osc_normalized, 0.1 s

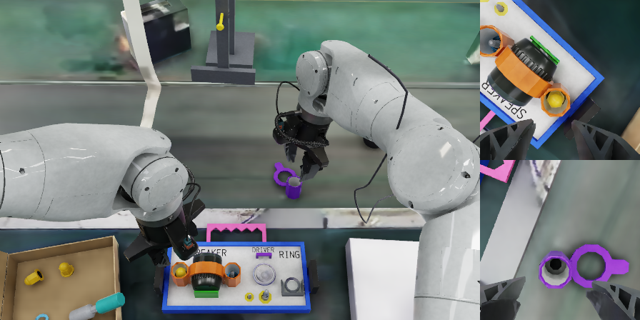R 529 -128 89, -14 13 -98, 93 37 -8, 54. L 311 118 126, -7 -5 -100, -65 76 0, 29. Camera 0 11 855, 58 -1 -81, 0 -100 1

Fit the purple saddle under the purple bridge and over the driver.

[-0.012, 0.006, -0.082, -0.001, 0.004, 0.001, -0.40, 0.000, 0.000, 0.000, 0.000, 0.000, 0.000, 0.29]
